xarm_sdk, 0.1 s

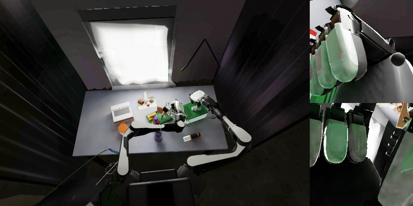R 470 -322 173, -14 59 -80, -97 -24 -1, 41, tips 47 104 71, 48 39 74, 23 73 8, 36 71 -7, 49 71 -22. L 463 -132 135, 27 24 -93, 90 -41 16, 6, tips 29 -89 73, 28 -54 75, 18 -73 13, 35 -70 1, 50 -70 -13. Camera -133 8 1280, 51 -2 -86, -9 -100 -2
right.set_servo_cartesian([469.6, -321.7, 172.9, -179.1, 37.3, -75.6])
right.set_gripper_position(355)
right.move_thumb(47.1, 104.3, 70.7)
right.move_index(48.1, 39.0, 74.1)
right.move_middle(23.2, 72.7, 8.4)
right.move_ring(36.4, 71.4, -7.2)
right.move_little(49.0, 71.2, -21.6)
left.set_servo_cartesian([462.8, -132.3, 134.7, 170.5, -19.2, 68.7])
left.set_gripper_position(57)
left.move_thumb(28.9, -89.3, 72.7)
left.move_index(27.7, -54.2, 74.6)
left.move_middle(17.7, -73.1, 12.6)
left.move_ring(34.7, -70.1, 1.3)
left.move_little(50.5, -70.4, -13.2)

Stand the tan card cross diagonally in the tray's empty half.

right.set_servo_cartesian([469.8, -324.4, 169.0, -179.6, 35.9, -74.9])
right.set_gripper_position(413)
right.move_thumb(47.1, 103.4, 70.5)
right.move_index(48.1, 39.2, 74.0)
right.move_little(49.0, 71.2, -21.7)
left.set_servo_cartesian([463.0, -133.3, 132.9, 170.4, -19.4, 68.6])
left.set_gripper_position(0)
left.move_thumb(29.0, -89.5, 72.8)
left.move_index(27.7, -54.0, 74.7)
left.move_middle(17.7, -73.1, 12.5)
